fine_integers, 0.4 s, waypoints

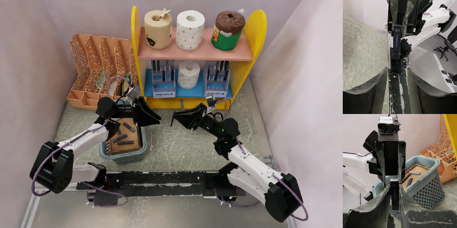R 197 -56 314, 40 87 30, 85 -23 -48, 12. L 192 23 288, -6 -99 12, -85 11 51, 30. Camera -178 -8 951, 51 -3 -86, -1 -100 3
19660,-5565,31355,-13125,-4085,-12582,1228,19226,2347,28767,12825,-7759,7922,3030

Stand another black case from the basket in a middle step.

25028,-10810,30068,-14640,-2787,-16312,0,19028,4570,25848,14737,-8048,9123,3040
